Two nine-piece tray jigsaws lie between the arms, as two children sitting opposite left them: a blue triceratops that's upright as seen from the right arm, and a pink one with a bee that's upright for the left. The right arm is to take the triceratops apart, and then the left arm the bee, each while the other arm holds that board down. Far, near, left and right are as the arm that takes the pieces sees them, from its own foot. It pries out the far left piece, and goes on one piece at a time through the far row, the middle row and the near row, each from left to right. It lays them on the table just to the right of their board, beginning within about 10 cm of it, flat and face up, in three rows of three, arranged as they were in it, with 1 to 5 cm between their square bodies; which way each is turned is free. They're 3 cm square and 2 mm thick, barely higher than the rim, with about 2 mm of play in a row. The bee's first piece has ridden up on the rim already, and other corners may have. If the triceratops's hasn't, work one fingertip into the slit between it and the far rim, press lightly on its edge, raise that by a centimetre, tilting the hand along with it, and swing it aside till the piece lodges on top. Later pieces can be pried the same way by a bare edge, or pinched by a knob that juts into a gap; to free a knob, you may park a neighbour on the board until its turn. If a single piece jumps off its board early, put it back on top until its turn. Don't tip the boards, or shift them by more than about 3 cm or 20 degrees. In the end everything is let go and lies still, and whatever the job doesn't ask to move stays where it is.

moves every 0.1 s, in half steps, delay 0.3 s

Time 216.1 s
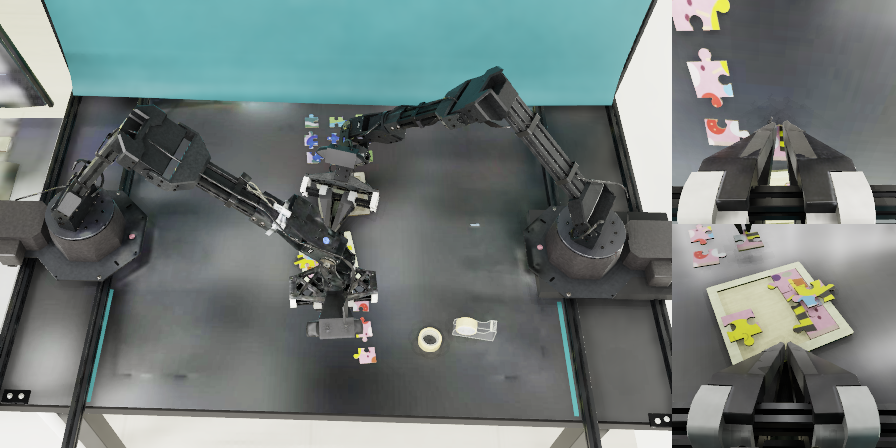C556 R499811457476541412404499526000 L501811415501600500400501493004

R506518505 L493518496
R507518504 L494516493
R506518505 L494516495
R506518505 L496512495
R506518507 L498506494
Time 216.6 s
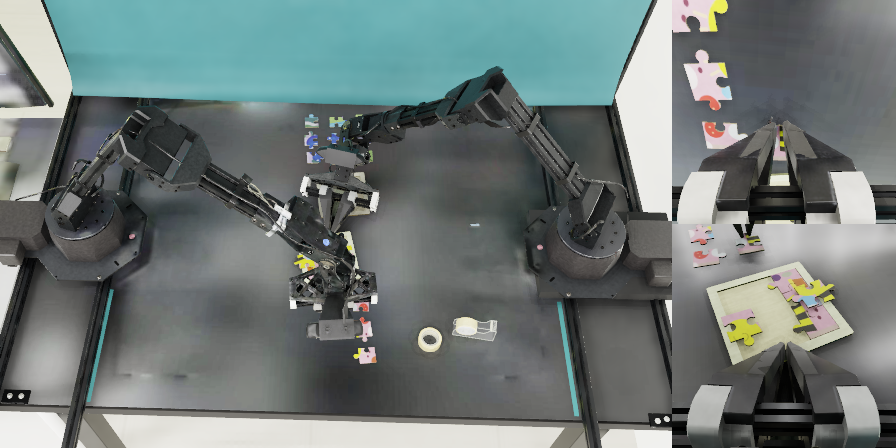C556 R499811457476541412404499526000 L501812415501600501400501493004

R507518504 L498502494
R507518504 L500500494
R506518507
R506518507
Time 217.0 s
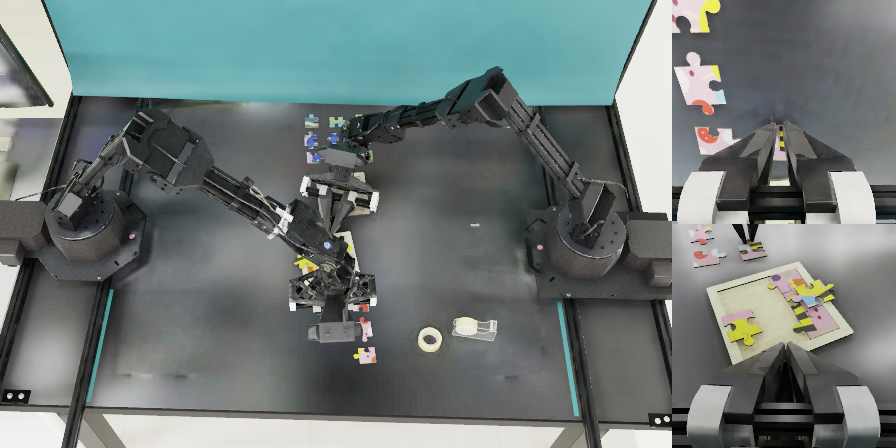C556 R499811457476541412404499526000 L500813415499600501400500493004

R506518505
R507520504
R507518504 L502498499500500500514
R506518505 L500498500500500500510
R507518504 L500500500500500500507
R507518504
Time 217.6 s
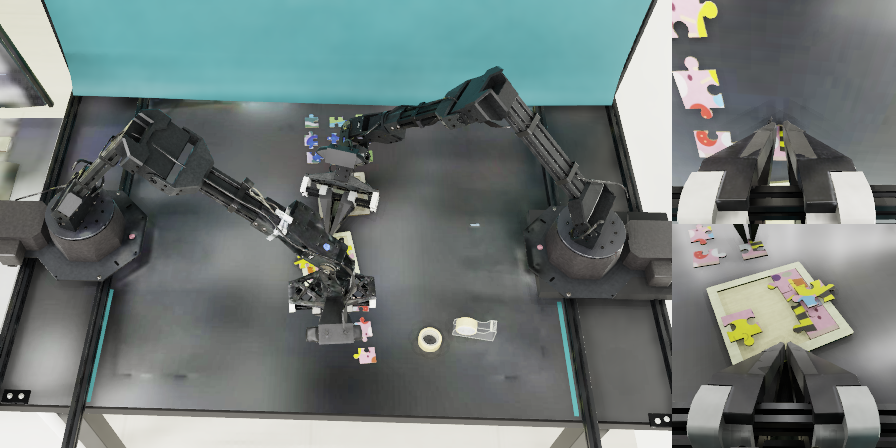C556 R499811457476541412404499526000 L500814415499600501400499493005

R507518504
R507518504
R507518504 L504488499499500496500
R506518507 L506476498498500494500
R506518505 L494456529499496498500
R506518505 L480436562500492500500
R507518504 L461444617500490500523
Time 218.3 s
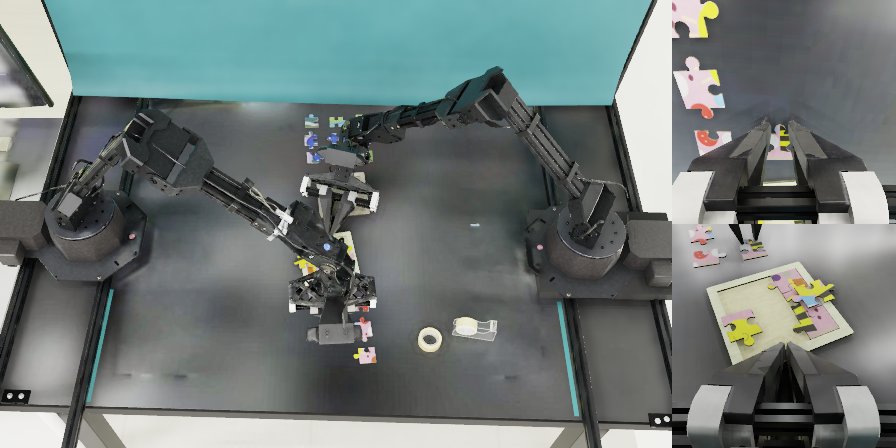C556 R499811457476541412404499526000 L500814415499600501400499493013

R507520504 L451464660499486498523
R507518504 L451490656499484498514
R507518504 L456506627499486498500
R507518504 L466516576500492500500
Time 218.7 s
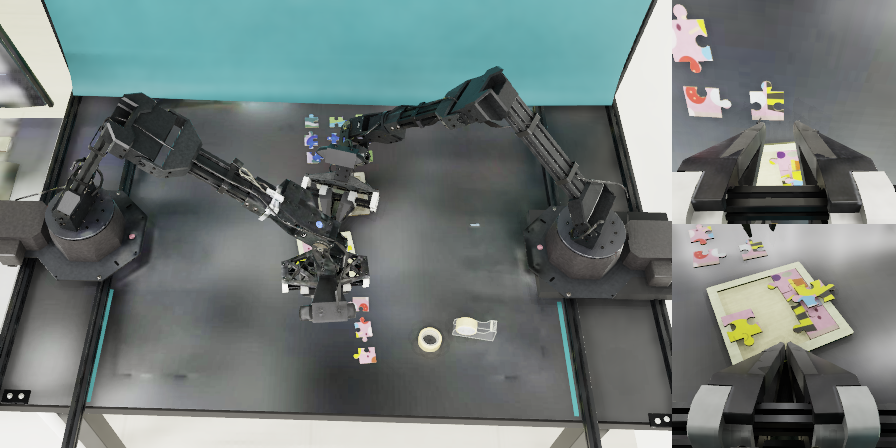C556 R499811457476541412404499526000 L497808422499600501400499492021

R507518504 L476520538
R506518505 L484514515
R507518504 L490504509
R506518505 L492500509
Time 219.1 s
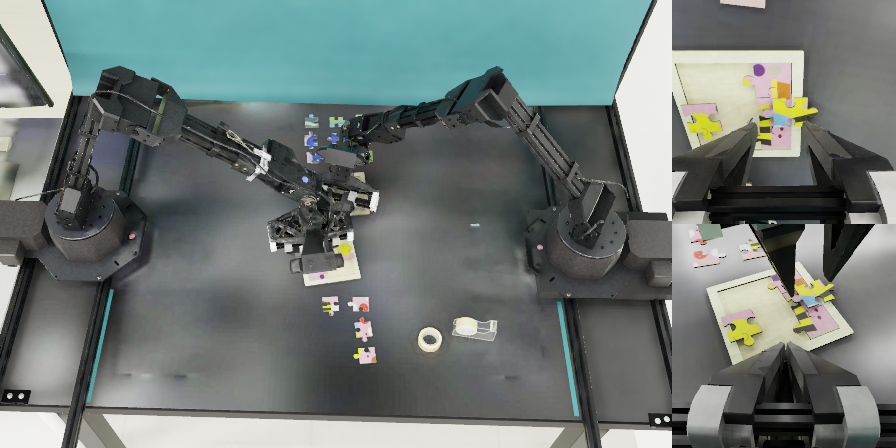C556 R499811457476541412404499526000 L490809445499600501401499483035

R506518505 L492498509
R507518504 L492498509
R507518504 L496496509
R507518504 L498494507
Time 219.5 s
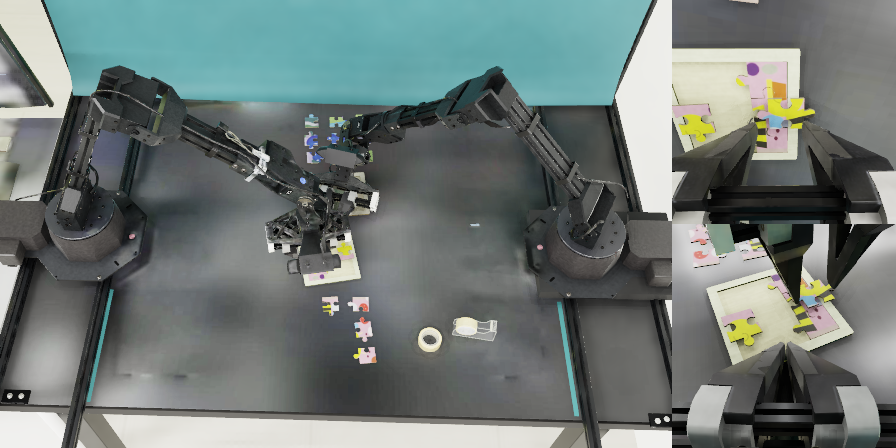C556 R499811457476541412404499526000 L489810445499600501401499483035

R506518505 L499496504
R506518507
R506518507
R506518507
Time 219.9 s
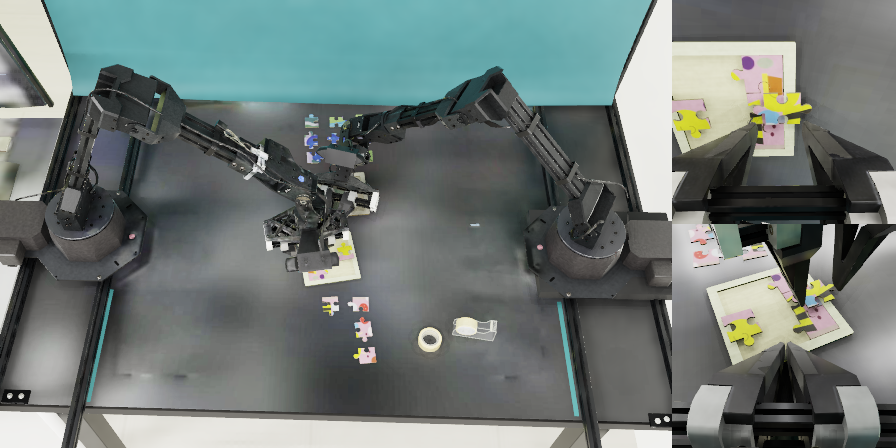C556 R499811457476541412404499526000 L488810446499600501401499483035

R506518505
R507518504
R508520506
R507518504
R507518504 L500506500500498500500
R507518504 L498512501500494500500
R506518505 L496516501
R507518504 L495518504
R506518505 L495520504
R507518504 L494520502
R506518505 L496518501
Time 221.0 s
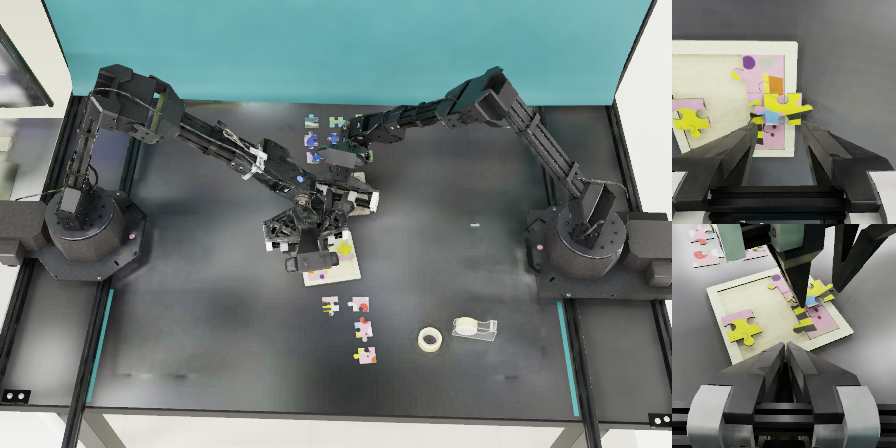C556 R499811457476541412404499526000 L488811446500600501402500482035

R507518504 L494518502
R506518505 L494516502
R507518504 L494516502
R506518507 L494516502
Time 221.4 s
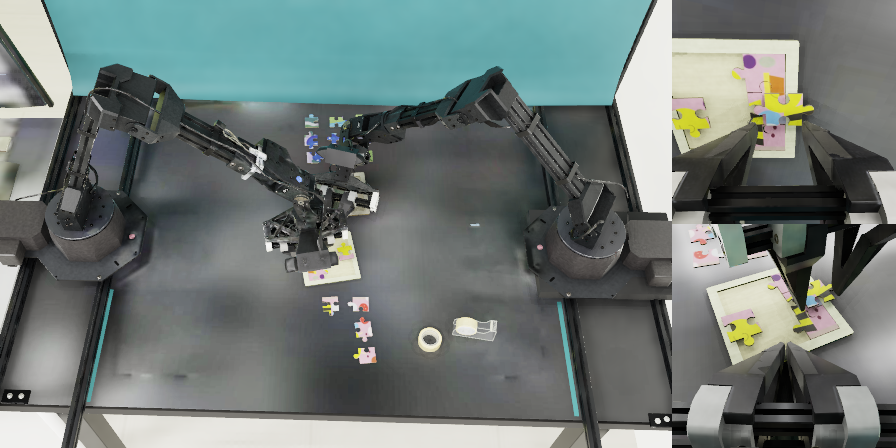C556 R499811457476541412404499526000 L488811447501600501402501482035

R507518504 L494516502
R506518507 L496514499
R507518504 L496508499
R507518504 L498504499
R507518504 L498504499
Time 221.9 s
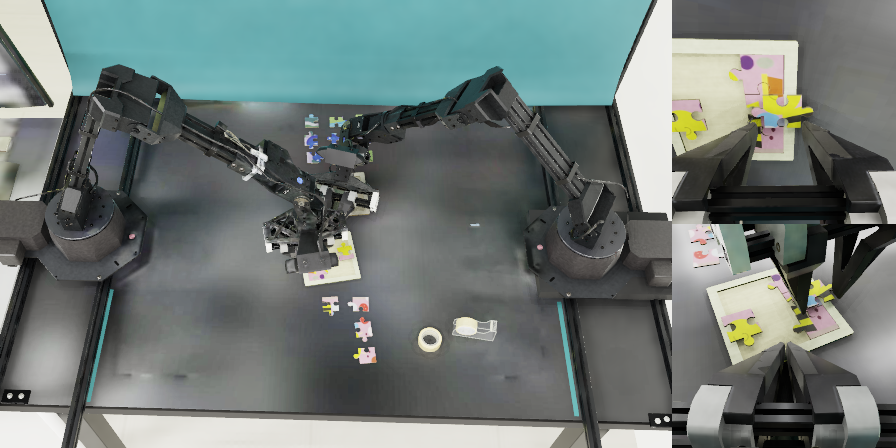C556 R499811457476541412404499526000 L488812447500600501402500481035

R506518505 L498504499
R507518504
R506518505 L498504499
R507518504 L498504499
R506518507
R507518504
R506518505
R507518504
R507518504
R506518507
R507518504
R507518504 L499502498500500500496
R507518504
R507518504 L499502498500500500493
R507518504 L498502499500500500495
R507518504
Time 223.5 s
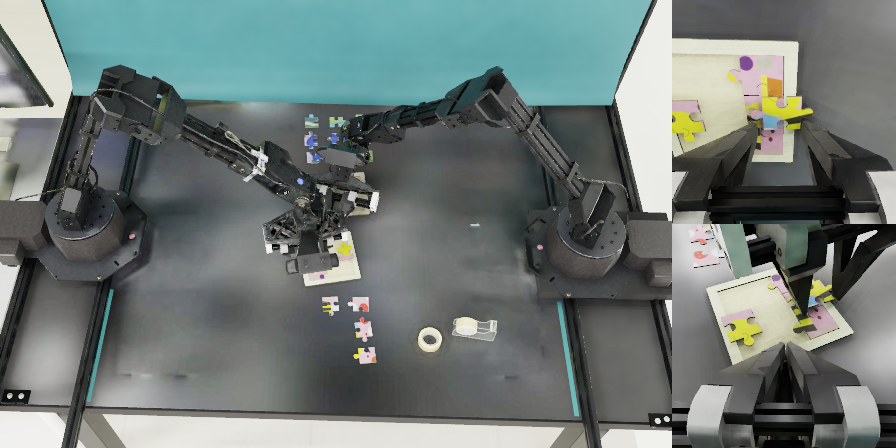C556 R499811457475541412404499526000 L488813447500600501402500481033

R507518504 L496502499
R506518507 L496500499
R506518507
R507518504
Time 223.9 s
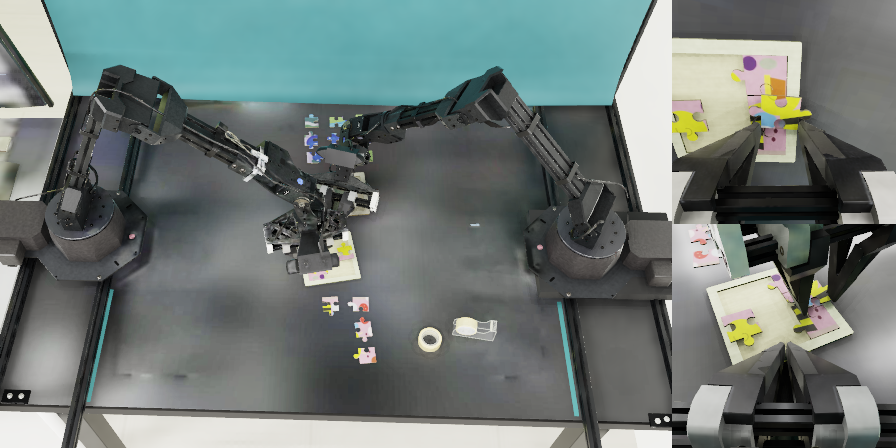C556 R499811457475541412404499526000 L488813447501600501402501481029

R507518504 L498500499
R507518504
R506518507
R506518507
R506518507 L498500499499500502472
R507518504 L498500499499500502472
R507518504 L498500499500500500474
R506518507 L498500501500502500474
R506518507 L500502500500502500474
R507518504 L502496499
